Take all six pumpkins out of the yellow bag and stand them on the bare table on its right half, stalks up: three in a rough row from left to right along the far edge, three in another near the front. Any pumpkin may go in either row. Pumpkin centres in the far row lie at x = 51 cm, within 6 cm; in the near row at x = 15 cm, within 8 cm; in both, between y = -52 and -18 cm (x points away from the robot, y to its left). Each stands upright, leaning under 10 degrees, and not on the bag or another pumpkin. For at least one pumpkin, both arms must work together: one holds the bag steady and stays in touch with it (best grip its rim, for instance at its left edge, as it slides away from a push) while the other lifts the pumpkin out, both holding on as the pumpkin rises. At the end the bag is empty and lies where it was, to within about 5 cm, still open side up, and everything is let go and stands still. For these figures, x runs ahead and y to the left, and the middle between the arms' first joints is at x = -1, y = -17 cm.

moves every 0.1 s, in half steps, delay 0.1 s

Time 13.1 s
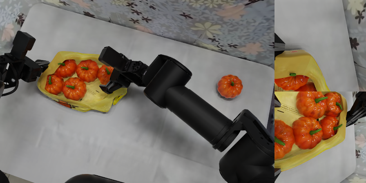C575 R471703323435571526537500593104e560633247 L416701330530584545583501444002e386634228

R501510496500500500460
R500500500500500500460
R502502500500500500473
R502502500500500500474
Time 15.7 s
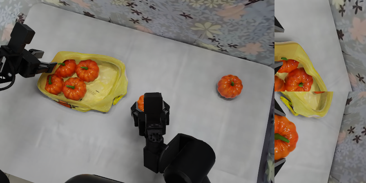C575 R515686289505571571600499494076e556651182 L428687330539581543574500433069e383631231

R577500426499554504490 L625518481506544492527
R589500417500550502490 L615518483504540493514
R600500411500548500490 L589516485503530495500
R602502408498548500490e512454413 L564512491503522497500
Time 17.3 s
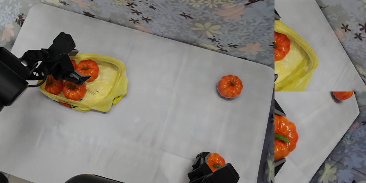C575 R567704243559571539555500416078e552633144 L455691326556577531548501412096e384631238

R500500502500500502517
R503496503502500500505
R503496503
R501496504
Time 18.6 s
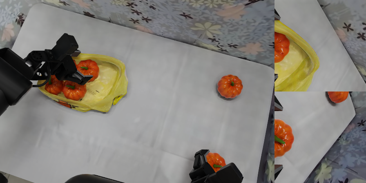C575 R567695244559571538555499416095e554633145 L456696328556577531548501412096e386633239

R515414564 L500542500
R523440597502498500500e484564572 L500542500
R534458619e480578599 L500524500500500500460
R543470621504498499500 L500508500500500500460
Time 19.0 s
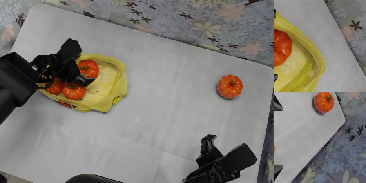C575 R571682260558572539556499417095e556640155 L456703328556577531548500412087e388635240

R558472614504490499500 L500500502500500500464
R572464604504484499500 L500502500500498500477
R584458587503478497500 L500500500500498500478
R588454576501474496500e573502567 L500500498500500500478
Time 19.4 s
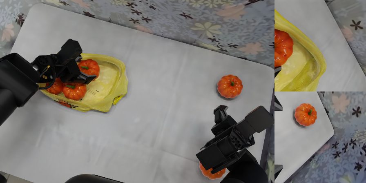C575 R582676281551572547566501425095e563648173 L457703328556576531548501412074e388635240

R574462552501478496500e557498548
R560470537501486498500
R533488517500494498500
R514494507
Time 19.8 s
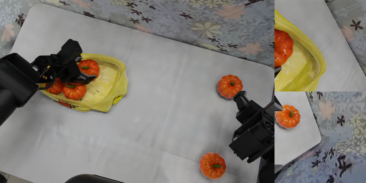C575 R594670289547571553574500433095e572648180 L457703328556576531548501412073e388635239

hold
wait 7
L504468501
L508434500
L548408503
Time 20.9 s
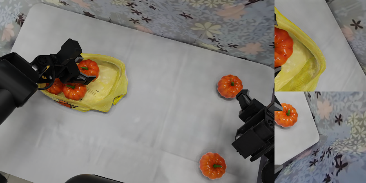C575 R594670289547571553575500433095e573647181 L457698327556577530548500412073e389635241

L581406502502498500490
L621434498
L639466498503498497490
L648486492
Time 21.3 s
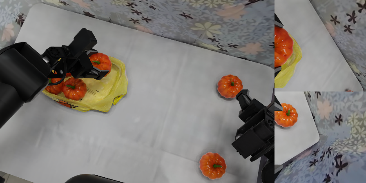C575 R594670289547571553575500433095e573647181 L477687326554578532550500414073e398639247

L649486494503500497490
L647490494503498497490
L645494495
L642494493500498500490
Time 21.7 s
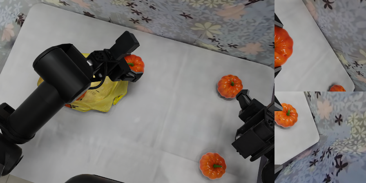C575 R594670289547571553575500433095e573647181 L505686324555577534552500414073e420648253

L642494493
L644494493501498498490
L640496494
L640498492500498500490
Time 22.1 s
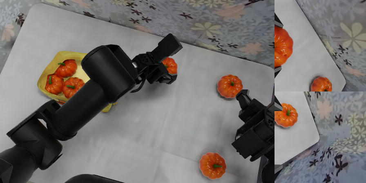C575 R594670289547571553575500433095e573647181 L533686323554577535554500416073e443649258

L642496493
L626528493502498500490e551454570
L600558505
L550578505
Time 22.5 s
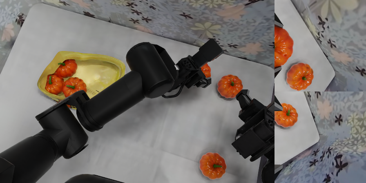C575 R594670289547571553575500433095e573647181 L559692320554576535555499417073e457643265

L518572506
L503552503
L500532502
L503508503500500500524e499492515
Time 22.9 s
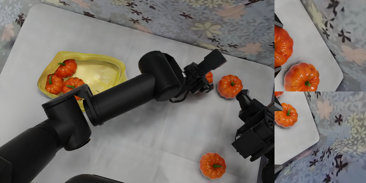C575 R594670289547571553575500433095e573647181 L561703321553577536555501417073e459640268

L503500503500500500524e497492513
L499498506502500500519
L501498506502500500506
L501498504
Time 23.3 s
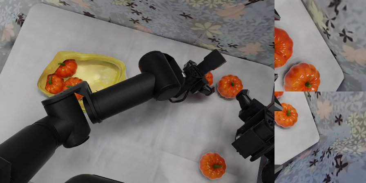C575 R594670289547571553575500433095e573647181 L561704321553577536555500417096e459640270

L502496501
L502496501
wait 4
L500468500
L500438500
L485404508500498498508
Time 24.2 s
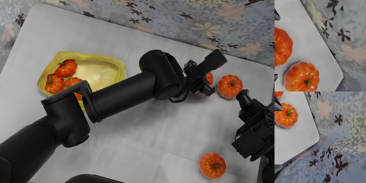C575 R594670289547571553575500433095e573647181 L561698320553577536555501416096e458640270

L467390510500494498508
L425420514503480497506
L390462512503468497500e421536471
L366504505498466500500e404538461
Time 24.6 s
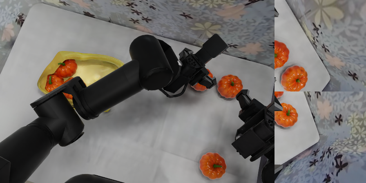C575 R594670289547571553575500433095e573647181 L548682322548576544565502424104e450642268

L367504511502468500500
L368508508501468498500
L370510506500466498500
L366508507500466498500
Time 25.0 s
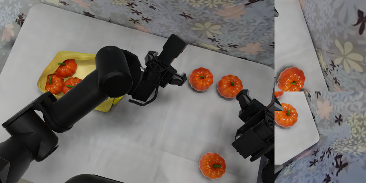C575 R594670289547571553575500433095e573647181 L521682325537575555581503442104e432648258

L368508506501468498500
L364510507502468500500
L366510505500466500500
L364508507500466500500
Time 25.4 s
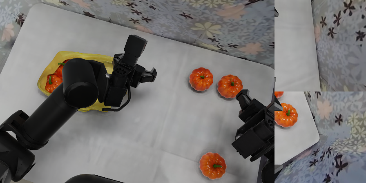C575 R594670289547571553575500433095e573647181 L495683327524573564593502462104e418650246

L364508507502468500500
L364508507502468500500
L366508505500466500500
L364508507502466500500e468488434
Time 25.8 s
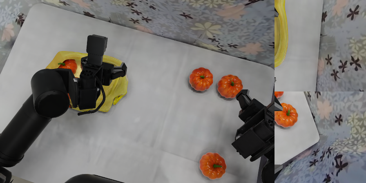C575 R594670289547571553575500433095e573647181 L468684328510572568599501485104e407648234

L364510507502466500500e475488436
L368520505500468500500
L374528505500470500500
L398532503500476502500
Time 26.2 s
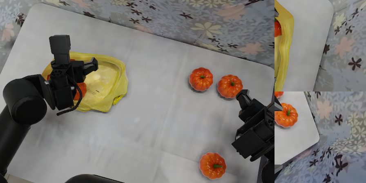C575 R594670289547571553575500433095e573647181 L443686331495571570600500507104e402645224

L424530501500482502500
L463520499500492500500
L483510498
L493504497e507504496
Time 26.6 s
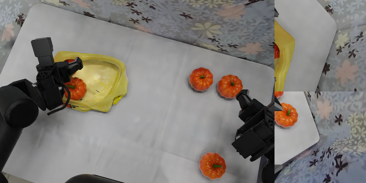C575 R594670289547571553575500433095e573647181 L434690331490571570599500514104e400644220

L494502499e507504496
hold
hold
hold
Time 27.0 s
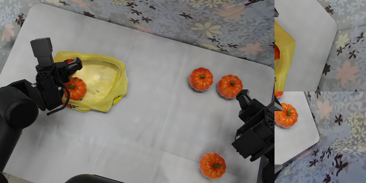C575 R594670289547571553575500433095e573647181 L434690331489570570599500515104e401644219

hold
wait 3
L498518511
L497534523
L498544517
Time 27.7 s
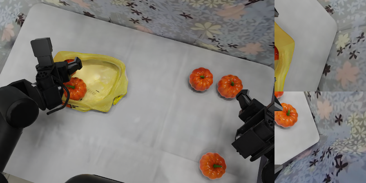C575 R594670289547571553575500433095e573647181 L433694333489571570599500515104e401645220

L500542508
L502544500
L502544500
L502526500498498500460
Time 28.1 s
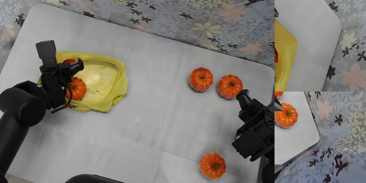C575 R594670289547571553575500433095e573647181 L433702334489570570599500515104e403646221

L500510500498498500460
L501500504500500500460
L500502500500500500473
L500502500500500500475
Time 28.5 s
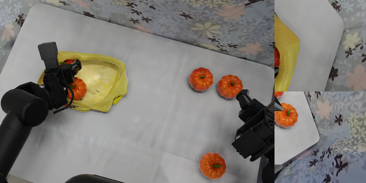C575 R594670289547571553575500433095e573647181 L433703334489571570599501515077e403646221

L500502500500500500475
L500502500500500500475
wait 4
L504472499
L508442500
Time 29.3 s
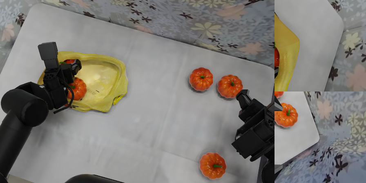C575 R594670289547571553575500433095e573647181 L433702333489572569599501515077e403646222

L537412510502508500490
L563400514504514499490
L598426522506528499490
L619460523504538499490
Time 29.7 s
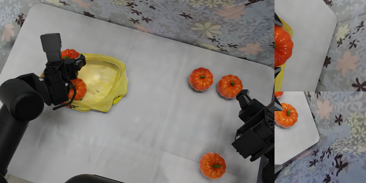C575 R594670289547571553575500433095e573647181 L445687335496571570600501505077e405647227

L630484519502540500490e529512563
L630490519502538500490e537512563
L633494514501538498490
L632492512501538498490
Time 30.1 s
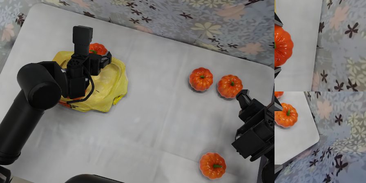C575 R594670289547571553575500433095e573647181 L471686338516571568597500476076e410648240

L630492504502538500490
L630492500502540500490
L631494490502542500490
L628492486502540501490e550496556
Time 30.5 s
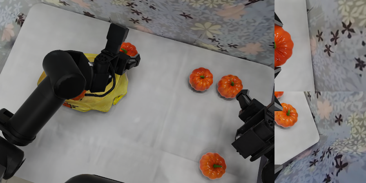C575 R594670289547571553575500433095e573647181 L497686337535571561586500450076e417648252

L628492478502540500490e556494553
L629492474502540500490
L625500471502544500490
L627502470502548500490
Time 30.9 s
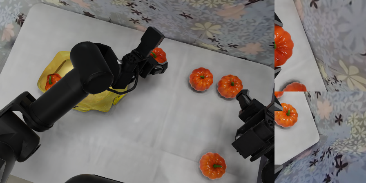C575 R594670289547571553575500433095e573647181 L524687331552571547567500426076e427646263

L596534481502530501490
L573562489502514500490
L540574488498506500490
L517562494
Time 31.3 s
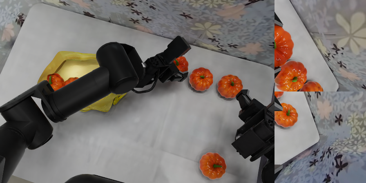C575 R594670289547571553575500433095e573647181 L539697328559571539555500417076e434644268

L506538501
L504524499
L504508499502500500521
L502500500502500500521
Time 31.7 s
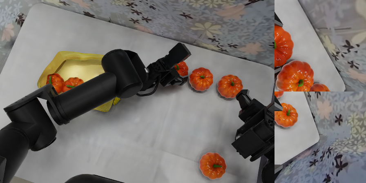C575 R594670289547571553575500433095e573647181 L539703328558571540555501417078e436644268

L501498498500500500517
L502496500500500498505
L502496501
L502496501
